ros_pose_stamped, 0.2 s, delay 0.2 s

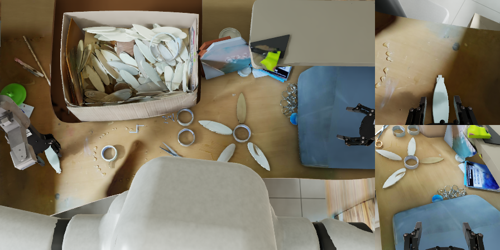R 284 -408 152, 36 61 -71, 93 -33 18, 69. L 205 406 32, -44 -26 -86, -50 87 -1, 47. Camera 52 6 1021, 25 0 -97, 1 -100 0
right_pose: {position: {x: 0.2844, y: -0.4078, z: 0.1516}, orientation: {x: -0.733, y: -0.562, z: -0.354, w: 0.146}}
right_gripper: {position: 0.0691}
left_pose: {position: {x: 0.2054, y: 0.4061, z: 0.0321}, orientation: {x: 0.250, y: -0.932, z: 0.071, w: 0.252}}
left_gripper: {position: 0.0468}

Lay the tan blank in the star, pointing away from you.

right_pose: {position: {x: 0.2845, y: -0.4080, z: 0.1514}, orientation: {x: -0.733, y: -0.563, z: -0.354, w: 0.146}}
right_gripper: {position: 0.0702}
left_pose: {position: {x: 0.2102, y: 0.4101, z: 0.0264}, orientation: {x: 0.237, y: -0.936, z: 0.067, w: 0.254}}
left_gripper: {position: 0.0480}
